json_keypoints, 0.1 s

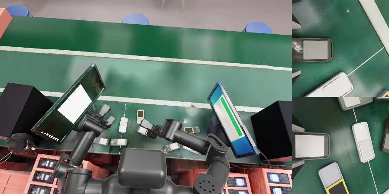R 372 -3 50, 16 48 -86, 95 -32 -1, 50. L 420 291 46, 30 -19 -94, -54 -84 0, 70. Camera 57 -6 1314, 42 2 -91, 8 -100 2
{"right": {"points": [352.9, -60.7, 153.4, 339.1, 8.0, 50.0, 405.0, -14.5, 49.6]}, "left": {"points": [384.7, 314.1, 158.5, 395.7, 253.2, 46.2, 444.5, 329.2, 46.1]}}

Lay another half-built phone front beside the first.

{"right": {"points": [359.1, -63.4, 152.6, 347.0, 0.6, 48.6, 396.9, -10.6, 48.5]}, "left": {"points": [384.6, 314.0, 158.4, 395.7, 253.4, 46.1, 444.2, 328.9, 46.0]}}
